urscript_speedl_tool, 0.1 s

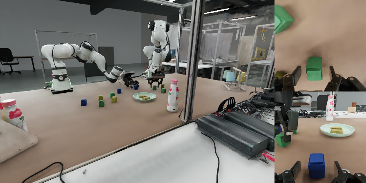R -16 365 1339, 54 31 -78, -82 -1 -57, 76. L 166 357 1318, -3 97 22, -99 -1 -11, 65. Camera 386, 0 29 96, 100 0 0

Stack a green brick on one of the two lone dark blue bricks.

speedl(in_tool([0.000, 0.000, 0.000, 0.01, 0.02, -0.02]), a=5) # right
rq_move(35) # right
speedl(in_tool([0.001, -0.001, 0.003, 0.00, 0.00, 0.00]), a=5) # left
rq_move(69) # left
